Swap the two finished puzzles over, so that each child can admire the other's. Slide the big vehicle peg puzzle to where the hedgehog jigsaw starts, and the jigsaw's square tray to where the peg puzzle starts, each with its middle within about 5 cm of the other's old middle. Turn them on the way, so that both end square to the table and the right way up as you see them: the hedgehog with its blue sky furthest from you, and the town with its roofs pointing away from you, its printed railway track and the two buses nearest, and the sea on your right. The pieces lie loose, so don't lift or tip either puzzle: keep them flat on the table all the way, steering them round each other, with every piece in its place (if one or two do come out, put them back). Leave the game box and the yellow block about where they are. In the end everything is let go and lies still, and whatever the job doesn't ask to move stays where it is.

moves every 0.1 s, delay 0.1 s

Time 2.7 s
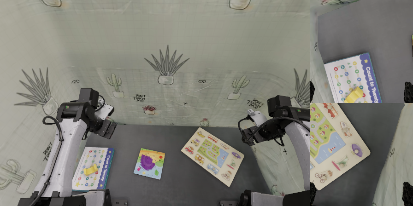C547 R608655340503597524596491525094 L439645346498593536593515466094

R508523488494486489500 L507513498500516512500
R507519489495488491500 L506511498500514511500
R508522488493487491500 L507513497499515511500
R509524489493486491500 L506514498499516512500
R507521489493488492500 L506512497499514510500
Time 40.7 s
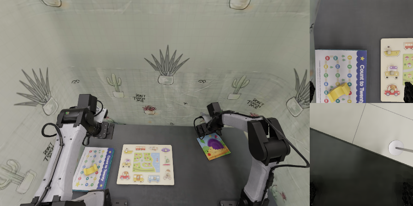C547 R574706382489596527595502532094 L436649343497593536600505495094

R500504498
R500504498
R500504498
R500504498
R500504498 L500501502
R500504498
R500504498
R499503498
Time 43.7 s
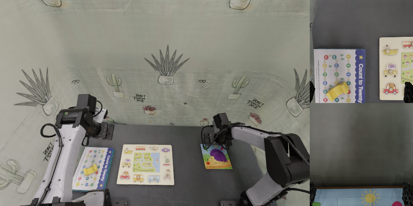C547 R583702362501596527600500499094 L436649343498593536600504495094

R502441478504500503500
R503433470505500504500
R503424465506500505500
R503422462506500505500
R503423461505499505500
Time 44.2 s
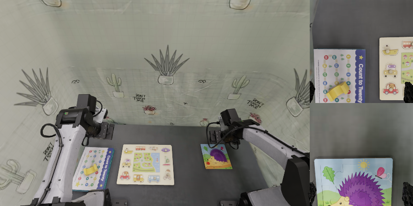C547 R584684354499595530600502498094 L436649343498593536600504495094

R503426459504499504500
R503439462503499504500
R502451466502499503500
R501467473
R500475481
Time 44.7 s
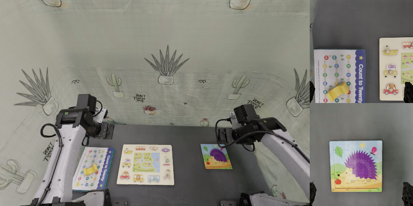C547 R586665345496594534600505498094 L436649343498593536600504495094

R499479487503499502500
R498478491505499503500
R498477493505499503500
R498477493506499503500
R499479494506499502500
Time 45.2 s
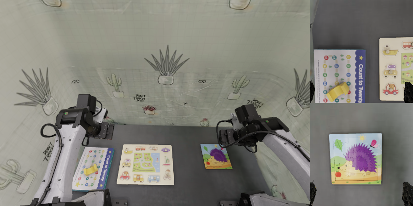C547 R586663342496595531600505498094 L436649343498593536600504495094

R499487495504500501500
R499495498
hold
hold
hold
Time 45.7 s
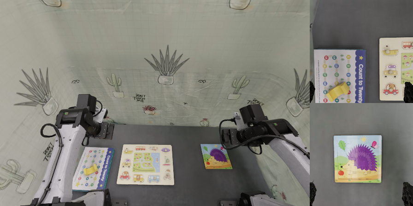C547 R586659341494593536600506499094 L436649343498593536600504495094

hold
hold
hold
hold
hold
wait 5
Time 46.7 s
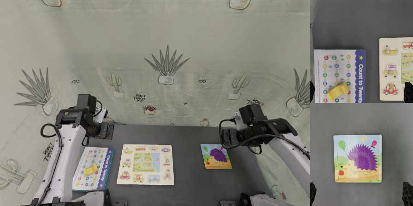C547 R586659341495594535600507498094 L436649343498593536600504495094

hold
hold
hold
hold
hold
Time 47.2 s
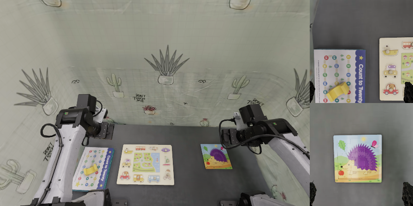C547 R586659341495594535600507498094 L436649343498593536600504495094

hold
hold
hold
hold
hold
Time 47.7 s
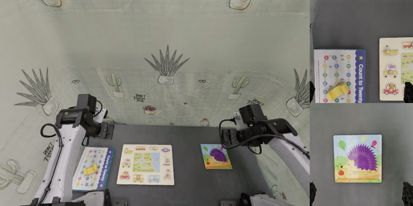C547 R586659341495594535600507498094 L436649343498593536600504495094

done
